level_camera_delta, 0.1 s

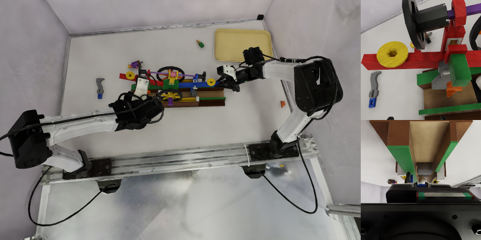R 156 796 476, -85 53 -2, 2 0 -100, 14. L -186 715 388, -20 50 85, 92 40 -2, 37. Camera 885, -1 93 36, 100 2 0

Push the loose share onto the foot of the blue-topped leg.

R497477505505499493486 L422512515470493501504
